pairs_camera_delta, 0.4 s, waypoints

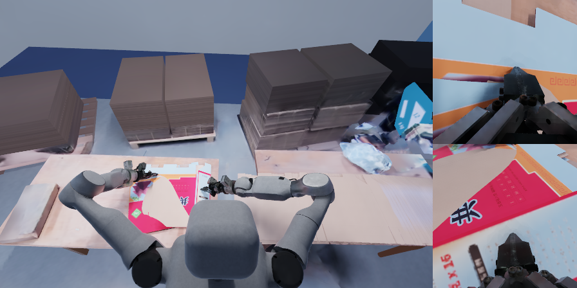R -92 276 1197, -79 19 58, 27 -75 61, 0. L -389 201 1303, 42 8 90, 88 -29 -38, 0. Camera 1165, 2 -63 -78

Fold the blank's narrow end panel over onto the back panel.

R: position x=-8 y=+7 z=+11 rotation rx=+0.1 ry=+0.0 rz=+0.3 | L: position x=-1 y=+2 z=+0 rotation rx=-0.3 ry=-0.1 rz=+0.1 grip=+1
